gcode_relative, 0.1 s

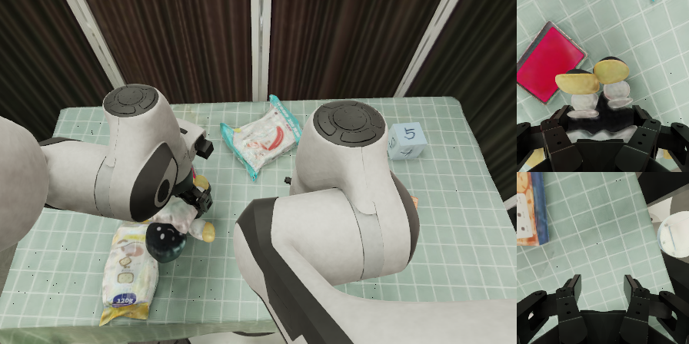R 337 -79 172, 0 0 -100, -95 30 0, 50. L 412 170 101, 0 -3 -100, -40 -91 2, 69. Camera 133 -2 756, 48 3 -88, 6 -100 0

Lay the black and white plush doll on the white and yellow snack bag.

T1 G91 G1 X0.0 Y0.0 Z0.0 A0.0 B0.0 C0.0 S50.0
T2 G91 G1 X-7.8 Y12.5 Z-0.3 A0.1 B0.0 C1.7 S58.5
